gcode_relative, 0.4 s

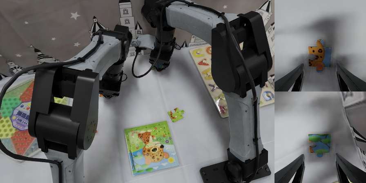R 411 -126 34, -1 -1 -100, 85 -52 0, 55. L 357 78 27, 4 20 -98, 94 -33 -2, 56. Camera 7 67 684, 43 -11 -90, -25 -97 0

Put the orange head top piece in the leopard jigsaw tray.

T1 G91 G1 X0.0 Y0.0 Z0.0 A0.0 B0.0 C0.0 S55.6
T2 G91 G1 X-1.2 Y-0.3 Z-12.9 A0.4 B0.3 C-1.3 S56.2
